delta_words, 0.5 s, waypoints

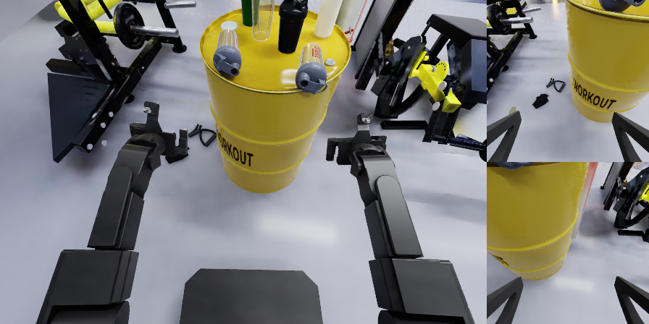R 305 517 378, 10 54 84, 99 -12 -4, 99. L -218 487 397, 9 49 87, 99 7 -14, 99. Base. Camera 501, -1 86 51, 100 1 0

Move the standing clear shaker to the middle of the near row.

L right 12 up 103 near 27 tipaway 13 cw 23 tipright 10 close 1 B500500500
